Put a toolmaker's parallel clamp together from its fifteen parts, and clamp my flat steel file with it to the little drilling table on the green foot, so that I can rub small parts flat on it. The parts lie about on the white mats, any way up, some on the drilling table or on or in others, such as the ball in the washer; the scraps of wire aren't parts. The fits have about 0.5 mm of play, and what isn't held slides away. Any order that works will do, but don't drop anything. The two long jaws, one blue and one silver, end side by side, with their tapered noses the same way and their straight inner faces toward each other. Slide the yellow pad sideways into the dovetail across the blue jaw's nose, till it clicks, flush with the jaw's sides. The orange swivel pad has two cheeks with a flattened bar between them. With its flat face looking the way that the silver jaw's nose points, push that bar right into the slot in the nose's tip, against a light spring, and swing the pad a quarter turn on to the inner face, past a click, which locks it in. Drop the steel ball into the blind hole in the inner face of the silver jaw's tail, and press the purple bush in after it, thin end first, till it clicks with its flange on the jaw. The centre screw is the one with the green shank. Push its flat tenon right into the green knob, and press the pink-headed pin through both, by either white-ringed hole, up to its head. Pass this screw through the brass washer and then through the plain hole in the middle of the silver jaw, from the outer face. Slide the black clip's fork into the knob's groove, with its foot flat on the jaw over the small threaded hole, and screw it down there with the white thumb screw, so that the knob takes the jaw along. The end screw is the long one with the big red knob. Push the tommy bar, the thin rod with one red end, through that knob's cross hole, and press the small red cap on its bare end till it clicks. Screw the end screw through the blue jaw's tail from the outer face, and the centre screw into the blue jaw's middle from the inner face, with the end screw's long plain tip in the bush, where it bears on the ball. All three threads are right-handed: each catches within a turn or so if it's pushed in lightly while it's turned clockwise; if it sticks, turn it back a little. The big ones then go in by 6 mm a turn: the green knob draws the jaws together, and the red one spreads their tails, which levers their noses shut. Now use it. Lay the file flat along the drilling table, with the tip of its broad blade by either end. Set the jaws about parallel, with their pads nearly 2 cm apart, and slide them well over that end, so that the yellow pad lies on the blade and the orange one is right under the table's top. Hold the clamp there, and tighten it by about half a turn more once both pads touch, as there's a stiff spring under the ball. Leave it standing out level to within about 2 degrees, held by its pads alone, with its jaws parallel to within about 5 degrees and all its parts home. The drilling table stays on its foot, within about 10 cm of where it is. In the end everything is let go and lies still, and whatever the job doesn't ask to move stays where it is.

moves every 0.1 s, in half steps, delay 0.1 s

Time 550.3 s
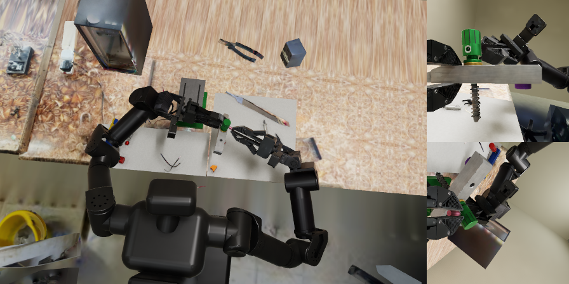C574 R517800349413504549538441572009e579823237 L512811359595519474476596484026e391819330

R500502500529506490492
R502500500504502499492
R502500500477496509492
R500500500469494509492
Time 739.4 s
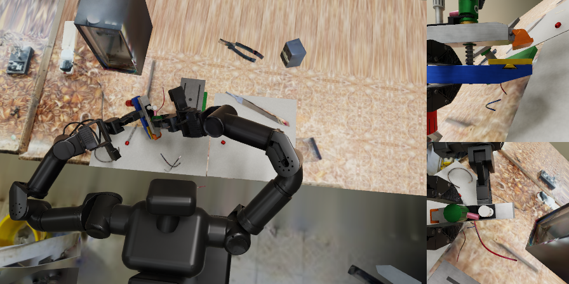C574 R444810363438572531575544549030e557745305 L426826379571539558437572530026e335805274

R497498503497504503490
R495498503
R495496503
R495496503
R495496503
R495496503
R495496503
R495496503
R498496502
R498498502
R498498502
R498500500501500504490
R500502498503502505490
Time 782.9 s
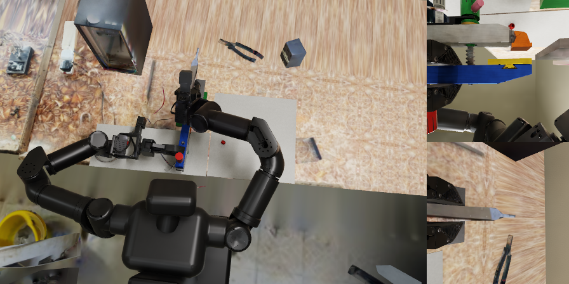C574 R477824411508566575599501488028e545765320 L470822333599501489501400501026e340794300

R503508503
R504510501
R504510501
R504512501
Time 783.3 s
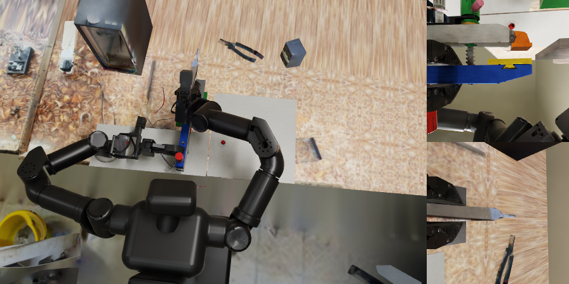C574 R477825411508566574599502488028e545765320 L470822333599501489501400501026e340794300

R504512501
R502512500
R502514498
R502514498
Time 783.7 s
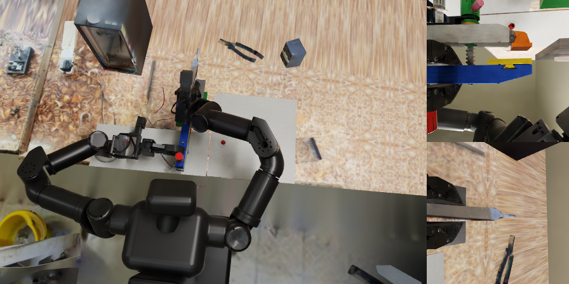C574 R477825411508566575599502487028e545766320 L470822333599501489501400501026e340794300

R503514497
R503514497
R500500500500500500490
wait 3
R500502500500500500516
R500502500500500500516
R500502500500500500515
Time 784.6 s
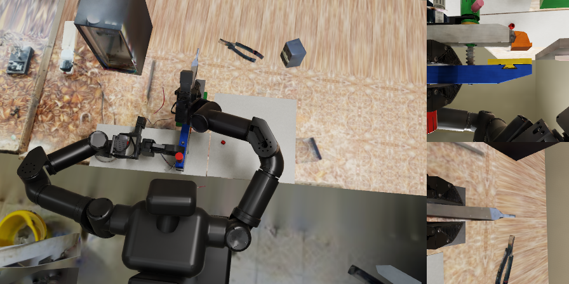C574 R476825411508566575599502487033e545766320 L470822333599501489501400501026e340794300

R500502498500500500506
hold
R502504498
R504504501
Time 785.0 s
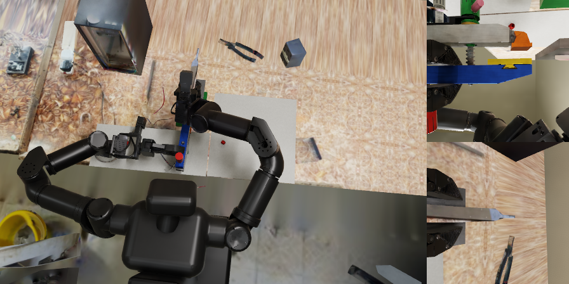C574 R476825411508565575599503488042e545765320 L470822333599501489501400501026e340794300

R504504501
R504504501
R504504501
R504504501
R502504498
R502502498
hold
R501492494
R501480488
R499470487
R499468487
R499470487
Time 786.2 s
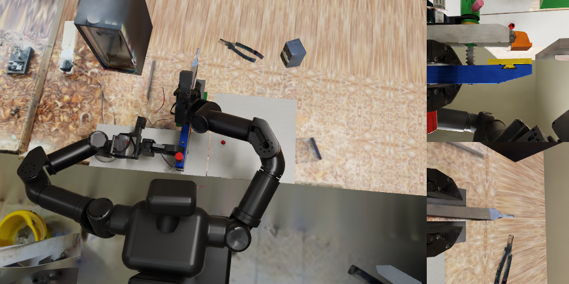C574 R476822409508566575599502487042e546764320 L470822333599501489501400501026e340794300

R499468485
R499468485
R499470487
R497472485503496505500
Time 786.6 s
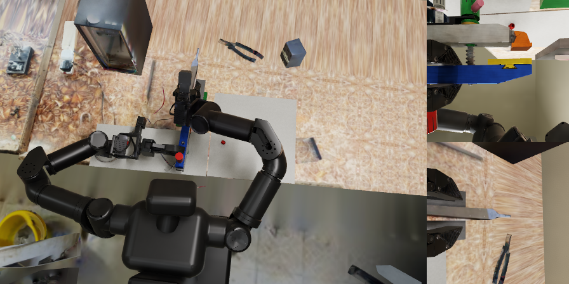C574 R476816407508566575599502487042e547761318 L470822333599501489501400501026e340794300

R498474481506494510500e529484482
R499474479508492512500e534488479
R501476478508492510500
R502484484506496508500
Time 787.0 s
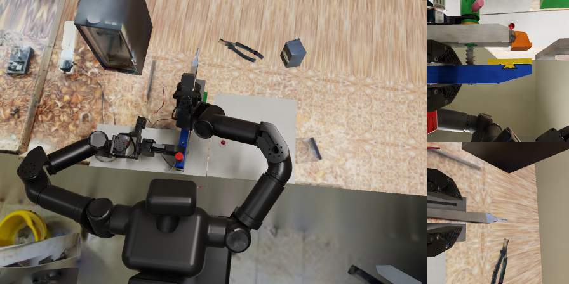C574 R475812403500563578599509492042e552759315 L470822333599501489501400501026e340794300

R498484483506494508500
R495482478509490512500
R499482477511490515500
R499486477509490512500
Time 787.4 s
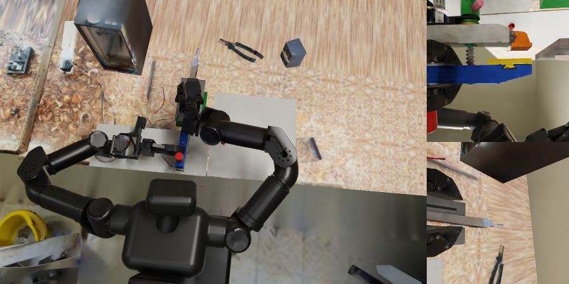C574 R475808400492557582599516499042e558761312 L470822333599501489501400501026e340794300

R498484475509490512500
R498482475509490514500
R500484475509488514500
R499486477509490512500
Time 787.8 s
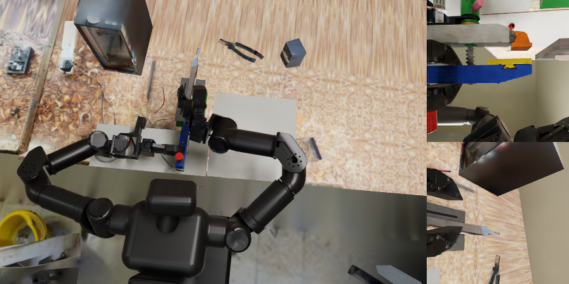C574 R474804395480550584596525508042e566763307 L470822333599501489501400501026e340794300

R501486478509492512500 L498502502
R498486475511488513500 L497502503
R500488473511488513500 L497502503
R503494478508492510500 L499502504502500500490
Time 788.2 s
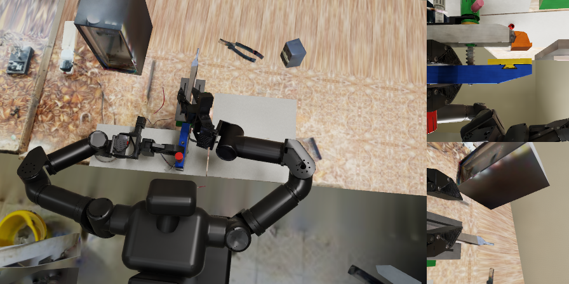C574 R473800391469539586593533519042e572767302 L470822333599501490501400501026e340794300

R501494480508492510500
R499488477511488513500 L497500503
R500488473513488513500 L497500505
R504496482508492510500 L497500505
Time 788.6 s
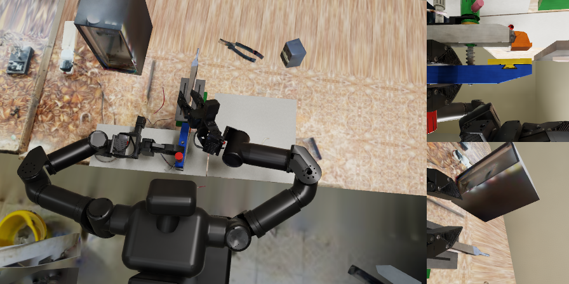C574 R472796386459529586588538529042e577771297 L470822334599501489501400500026e340794300

R500498482508490510500 L499500506
R499488477514488511500 L499498504502500500490
R502490474513488513500 L499498506
R502498484506494508500 L499498506
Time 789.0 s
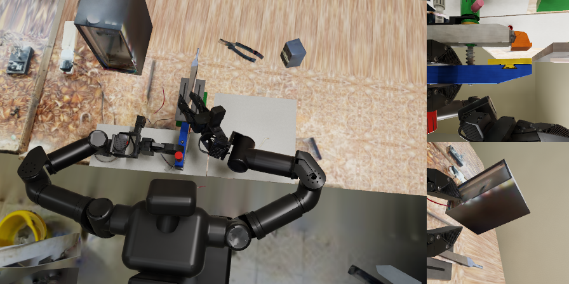C574 R472793382449517585581542541042e581775293 L470823334599501490501400500026e340794300

R502498484508492508500 L497500505
R497486477516488512500 L497500505
R503494476514488511500 L497500505502498500490
R501494476516486510500 L499498506
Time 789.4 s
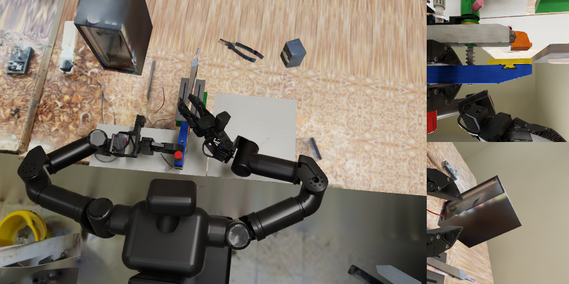C574 R471790378442504581575542551042e584779289 L469823335599502490502400500026e340794300

R501490476518486510500 L499498504
R504494482514488509500
R504494482516488510500
R503490480521486509500
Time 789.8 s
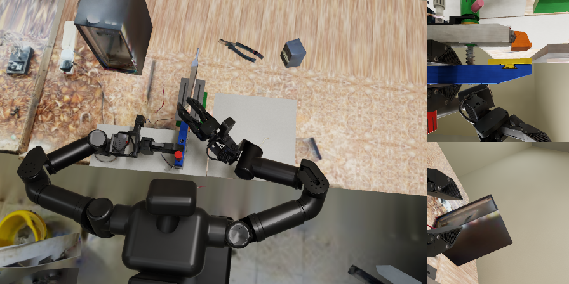C574 R470786373433489574565539565042e586783285 L469823335600502490502400500026e340794300

R504498484515488507500
R504496484517488508500
R503492480523486507500
R501498486517490506500
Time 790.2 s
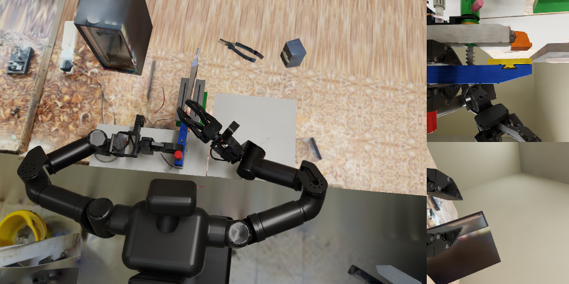C574 R470783368427474563555532577042e586787285 L469823335600502490502400500026e340794300

R499498485518488504500
R497490477524482503500
R501496488518488504500
R499496487520488503500
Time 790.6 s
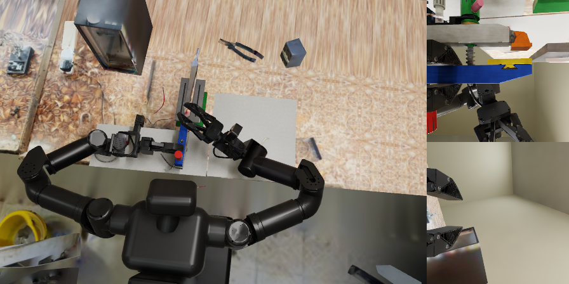C574 R470781364422463550546521586042e585790286 L469823336600502490502400499026e340794300

R495490476528484502500
R500494490518490502500
R500496490516490502500
R498490481527484500500
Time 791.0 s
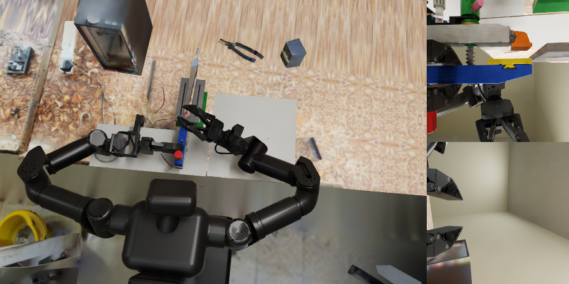C574 R469780360418455536537508593042e582792290 L469823336600502490502400499026e340794300

R496490481533482497500
R498490483533482497500
R498492483534482495500
R497492485532482495500
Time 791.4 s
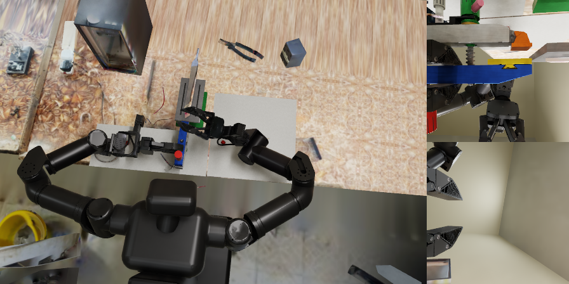C574 R468778355414451513523485596042e579794295 L469823336600502490502400499026e340794300

R497492485532484493500
R497492485534484494500
R499490487535484492500
R496492489533484489500
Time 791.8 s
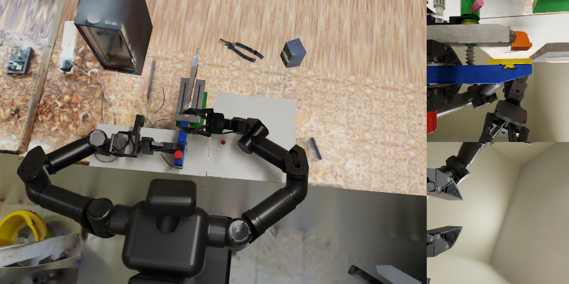C574 R468777351411455490509462592042e574794301 L469823336600502490502400499026e340794300

R498490489533484489500
R498492489533484489500
R498494489534486487500
R498494491532486485500
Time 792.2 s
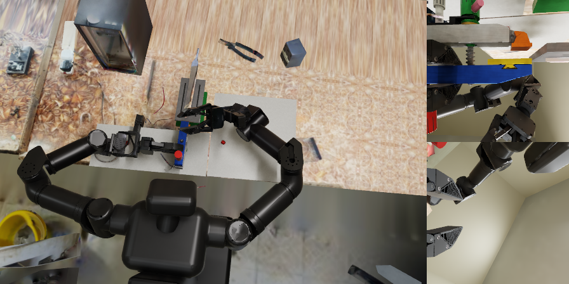C574 R468777347410468469493441580042e569791306 L469823336600502490502400499026e340794300

R498492491532486485500
R495492493532486485500
R497494493532486485500
R497494493533486483500
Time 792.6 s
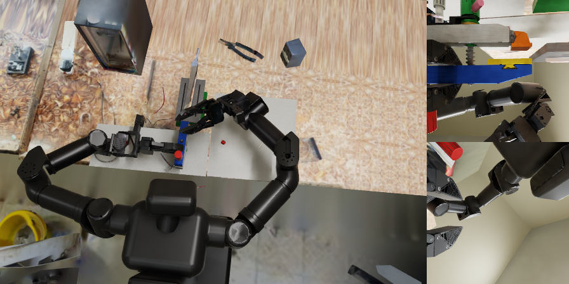C574 R467778345412488454477426563042e564787311 L469823336600502490502400499026e340794300

R497496493533488483500
R497496493531488480500
R497498493531488480500
R497496495531488480500
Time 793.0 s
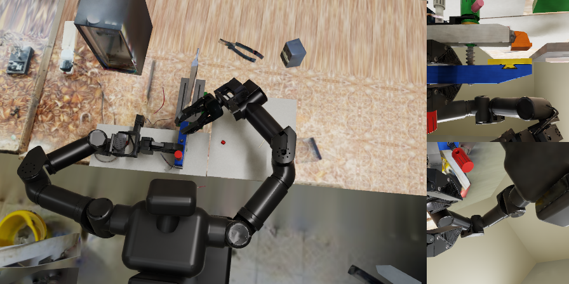C574 R467779343417512446461419543043e559781315 L469823336600502490502400499026e340794300

R497498495532488479500
R497500495532488479500
R497500495530490478500
R497500497530490478500
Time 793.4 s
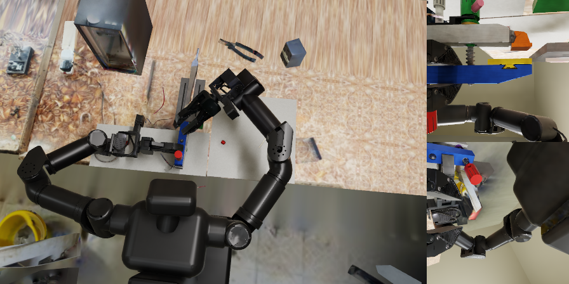C574 R467780342426537444445419521043e554773317 L469823336600502490502400499026e340794300

R498500498530490476500
R497502497530490476500
R498502498530490476500
R498504498528490476500
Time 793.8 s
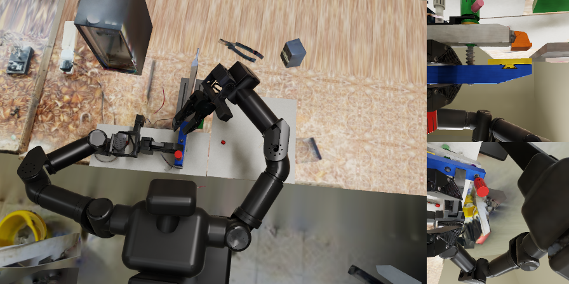C574 R467782341438560449430428500043e550765318 L469823336600502490502400499026e340794300

R498504498529490474500
R498506500529492474500e472434489
R498506500529492474500e471430485
R502508500529492472500
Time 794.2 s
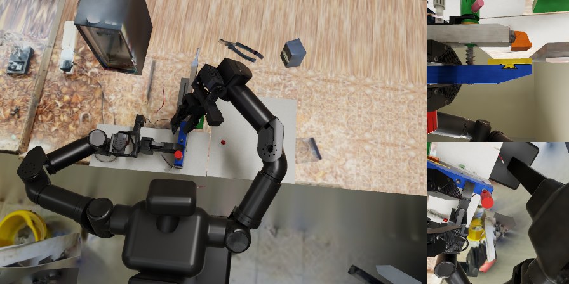C574 R467784341454579460419444482043e545755317 L469823336600502490502400499026e340794300

R500506500527492473500
R498508500527492473500
R498510500527494471500e467440476
R498508500527494471500e464436471
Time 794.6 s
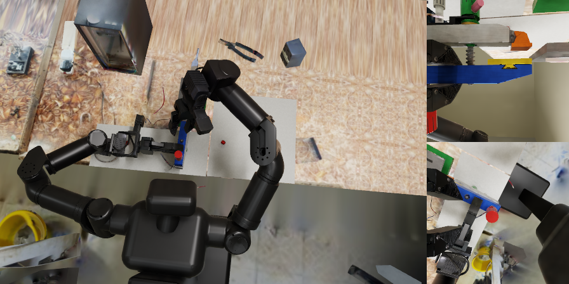C574 R468787342473593475411466469043e540745314 L469823336600502490502400499026e340794300

R503510503529494472500
R502508502526494475500
R498504500516496483500
R497504497506498491500e480476487
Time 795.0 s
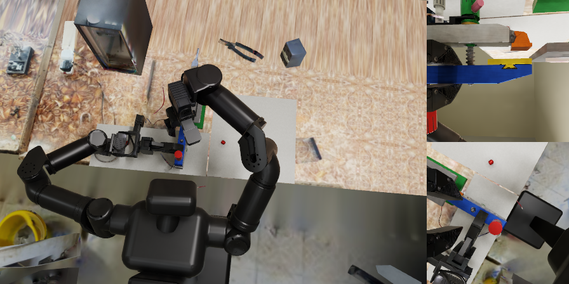C574 R468789343492599493408489462043e534735309 L469823336600502490502400499026e340794300

R498508498e484482488
R502508502503500497500
R502508502505500497500
R498508500503498497500
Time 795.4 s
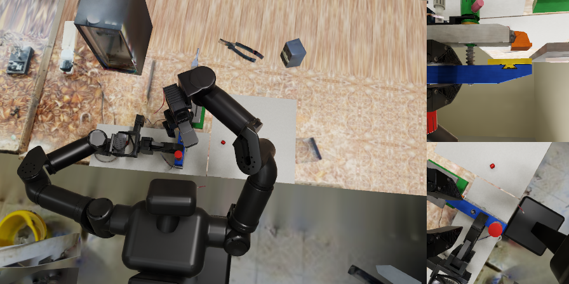C574 R468791343495600495408494461043e532732308 L469823336600502490502400499026e340794300

R498506498503498497500
R498508500
R498508498502500498500
R498508498503500497500
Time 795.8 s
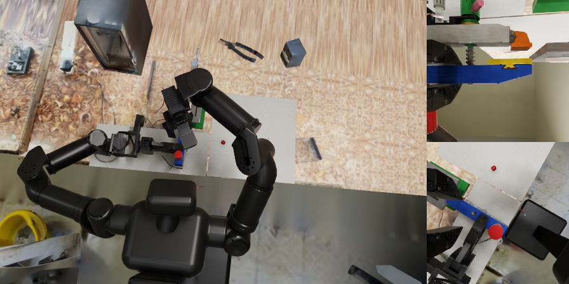C574 R468792343497600497408496461043e531732307 L469823336600502490502400499026e340794300

R498506498
R496506499502498498500
R497508497503498497500
R497504497
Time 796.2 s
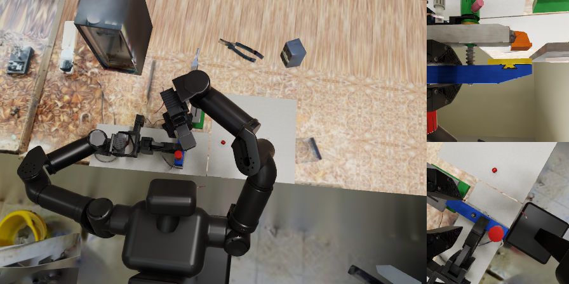C574 R468794344500600499408499461043e531731307 L469823336600502490502400499026e340794300

R497500497
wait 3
L502498502
L501498506
L501500506
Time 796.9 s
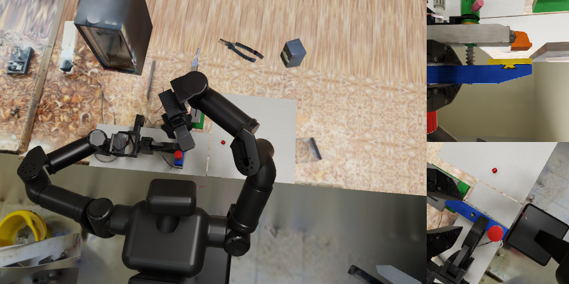C574 R468794343500600500408500460043e530731307 L469823336600502490502400499026e340794300

L502500509
L502500509
L500500508
L500500508
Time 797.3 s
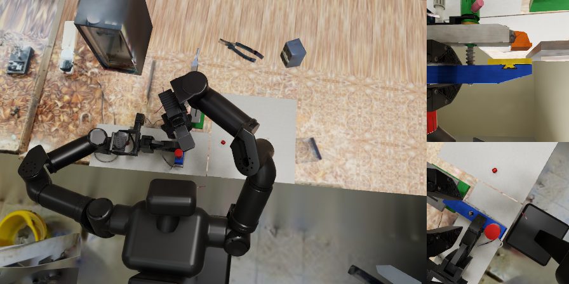C574 R468794343500600500408500460043e530731307 L469823337600502491501400499026e340794301

L502498509
L503500507
L501500504
L501498504
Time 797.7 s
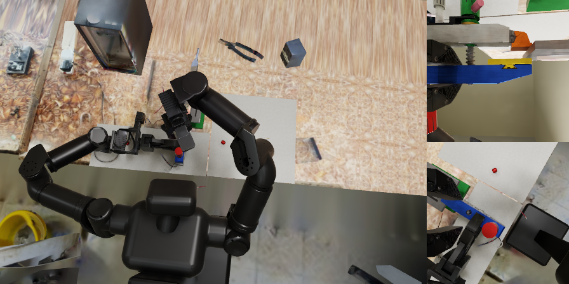C574 R468794343500600500408500460043e530731307 L470822339600501491501400499026e341794302

L501496506
L501496506
hold
hold
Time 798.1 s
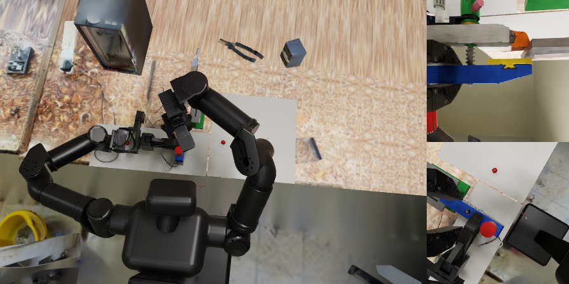C574 R468794343500600500408500460043e530731307 L470822339600502491502400499026e341794303

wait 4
L501500504
L500500508
L502500511
L502500509
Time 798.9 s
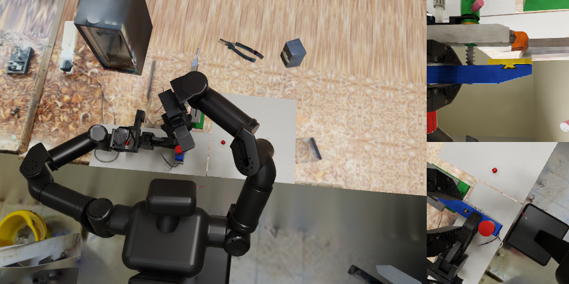C574 R468794343500600500408500460043e530731307 L470822341600502490502400499026e342794303

L503500507
L500500508
L500500510
L500500508
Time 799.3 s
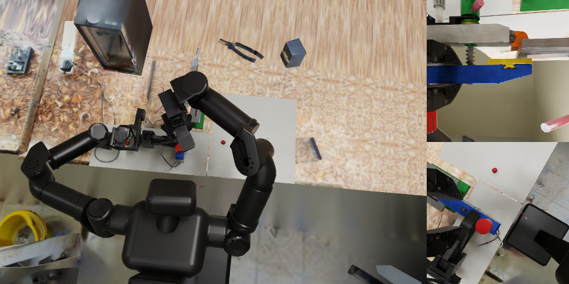C574 R468794343500600500408500460043e530731307 L470822342600502490502400499026e342795304

L502498509
L502498509
L502500511
L502500509
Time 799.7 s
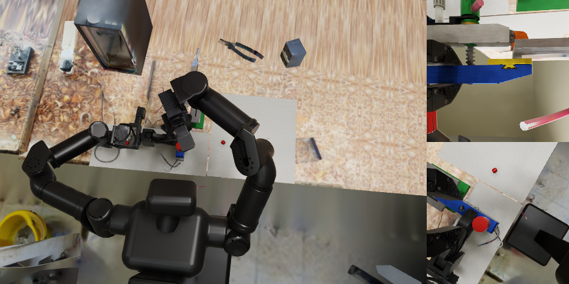C574 R468794343500600500408500460043e530731307 L470822344600502490502400499026e343795306

L502498509
L502498509
L502500511
L500500510
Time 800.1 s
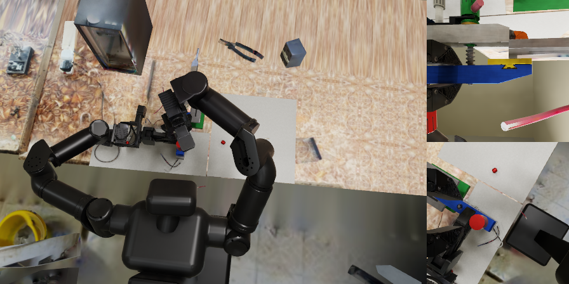C574 R468794343500600500408500460043e530731307 L471822346600502490502400499026e344795307

L500498508
L502498509
L502498511
L502498511
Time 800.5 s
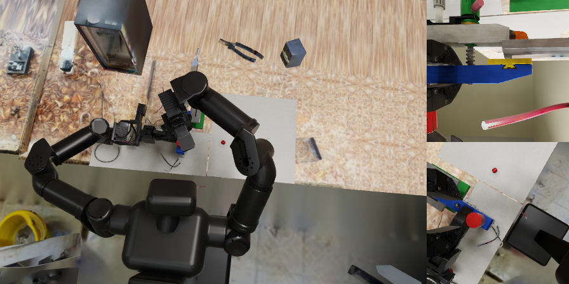C574 R468794343500600500408500460043e530731307 L471822348600502490502400499026e345795308

L502498511
L502498509
L502498511
L500498508
